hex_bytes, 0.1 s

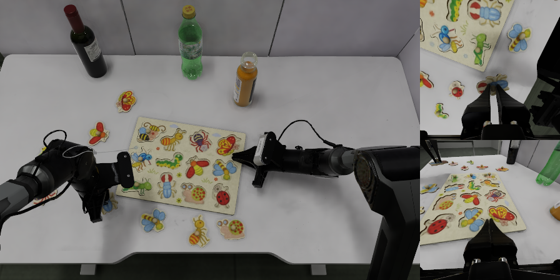R 80 830 351, -85 46 25, 28 0 96, 0. L -239 783 229, -1 100 -3, 24 -3 -97, 11. Camera 847, 1 90 43, 100 -1 0

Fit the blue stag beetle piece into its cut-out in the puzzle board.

801804802800800800FFF8BF7D97F97E67EF892FFF
